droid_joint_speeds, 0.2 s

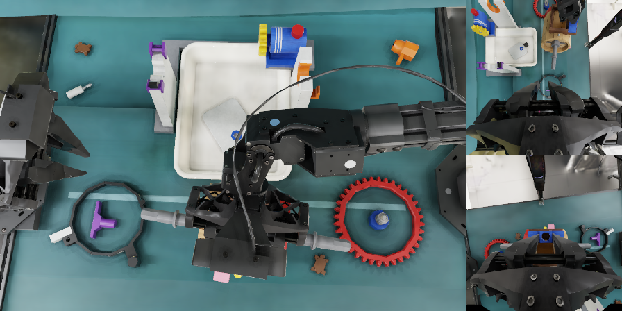R joints 4 19 -11 30 77 -85, -130 -1 201, -49 7 -87, 13 99 1, 30. L joints -10 -44 41 6 59 -11, -23 220 253, 0 -57 -82, -100 1 0, 21. Camera -176 0 785, 30 2 -95, 3 -100 -1

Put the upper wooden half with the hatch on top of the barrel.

[0.00, -0.04, 0.04, 0.00, -0.04, -0.01, 0.32, 0.00, 0.00, 0.00, 0.00, 0.00, 0.00, 0.69]
